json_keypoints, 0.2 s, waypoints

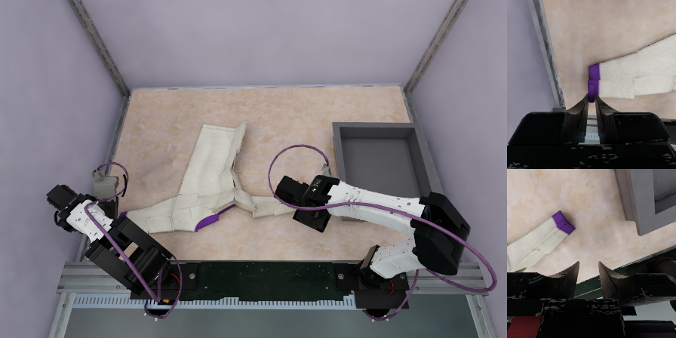R 148 -133 70, 33 -19 -93, -48 -88 1, 40. L 149 468 52, 45 6 -89, -1 -100 -8, 12. Camera -173 7 947, 50 3 -87, 1 -100 -3
{"right": {"points": [108.2, -111.2, 181.3, 161.8, -107.1, 69.9, 133.3, -159.8, 70.3]}, "left": {"points": [95.6, 460.2, 158.7, 149.2, 452.2, 50.5, 149.4, 483.7, 52.9]}}

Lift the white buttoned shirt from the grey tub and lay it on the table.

{"right": {"points": [118.3, -118.6, 182.9, 175.8, -102.3, 74.4, 160.2, -161.4, 74.6]}, "left": {"points": [95.3, 460.1, 158.5, 149.3, 457.8, 50.9, 149.6, 477.7, 52.5]}}
